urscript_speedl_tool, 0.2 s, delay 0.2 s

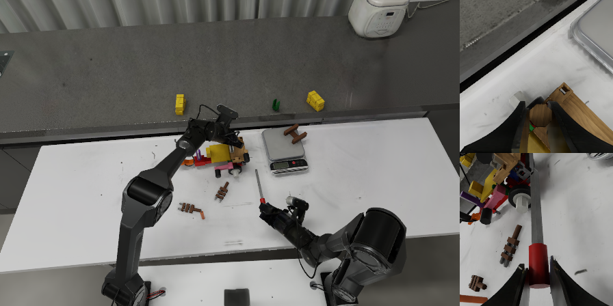R 98 868 336, -53 43 73, 70 70 10, 16. L -11 827 592, 36 80 48, 79 0 -61, 14. Camera 933, -1 85 53, 100 2 0

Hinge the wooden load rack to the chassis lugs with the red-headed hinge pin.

speedl(in_tool([0.000, 0.000, 0.000, 0.00, 0.00, 0.00]), a=5) # right
rq_move(255) # right
speedl(in_tool([0.000, -0.003, -0.002, 0.00, 0.00, 0.00]), a=5) # left
rq_move(255) # left
